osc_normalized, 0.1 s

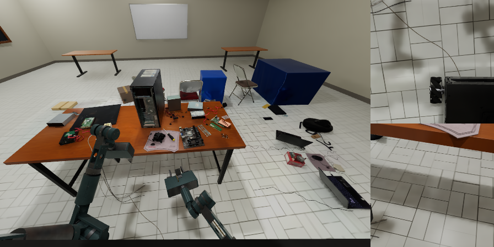R 501 58 114, 84 30 -45, 33 -94 -1, 62. L 527 344 187, 21 0 -98, 1 -100 0, 61. Base. Camera 104 0 790, 78 0 -63, 0 -100 -1

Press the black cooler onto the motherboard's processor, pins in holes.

[0.000, 0.000, 0.000, 0.000, 0.000, 0.000, -0.49, 0.000, 0.000, 0.000, 0.000, 0.000, 0.000, -0.49, 0.033, -0.004, -0.004]
